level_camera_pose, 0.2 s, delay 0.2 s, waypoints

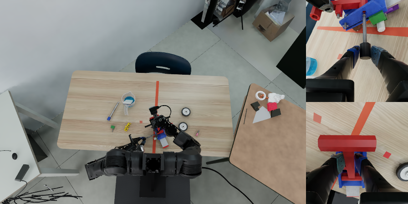R 11 1224 315, -10 96 25, 92 0 39, 14. L -72 1262 206, 68 42 60, 31 59 -75, 17. Camera 1324, -1 94 35, 100 1 0
R503806329490596525592500539014 L482815301568542560531559425017

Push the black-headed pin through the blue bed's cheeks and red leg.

R503806329490596525592499540000 L485815302569541560531558425000
